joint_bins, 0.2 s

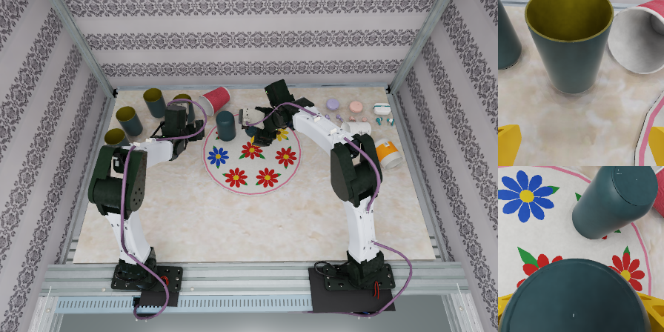R joints 26 123 102 -36 -21 -59, 456 -10 117, 29 55 -78, 95 -6 31, 67. L joints -9 109 62 9 -10 -9, 501 235 85, 79 2 -61, 4 -100 1, 87. Camera -162 -1 955, 50 1 -87, 0 -100 -1

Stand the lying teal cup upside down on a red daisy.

120 144 141 146 112 152 163 128 135 123 152 123 130 237
